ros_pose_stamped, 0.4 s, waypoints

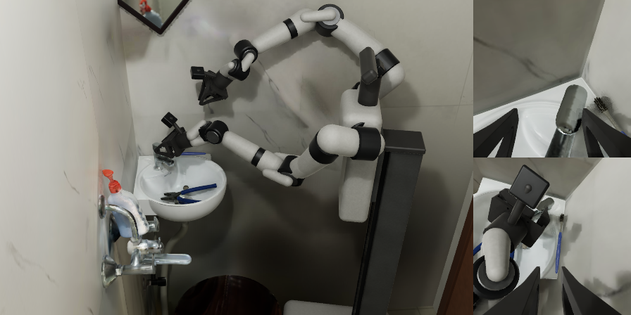R 520 -107 283, 64 0 -77, 32 -91 27, 19. L 665 -65 109, 88 -19 -44, -21 -98 1, 56. Camera 159 1513 1181, 12 -82 -56, -99 -15 0
right_pose: {position: {x: 0.5200, y: -0.1066, z: 0.2827}, orientation: {x: 0.918, y: 0.202, z: 0.334, w: 0.073}}
right_gripper: {position: 0.0188}
left_pose: {position: {x: 0.6654, y: -0.0652, z: 0.1092}, orientation: {x: 0.845, y: -0.087, z: 0.525, w: 0.059}}
left_gripper: {position: 0.0562}

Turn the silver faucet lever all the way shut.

right_pose: {position: {x: 0.5200, y: -0.1067, z: 0.2826}, orientation: {x: 0.918, y: 0.202, z: 0.334, w: 0.074}}
right_gripper: {position: 0.0199}
left_pose: {position: {x: 0.6346, y: -0.0745, z: 0.1194}, orientation: {x: 0.847, y: -0.084, z: 0.522, w: 0.053}}
left_gripper: {position: 0.0555}
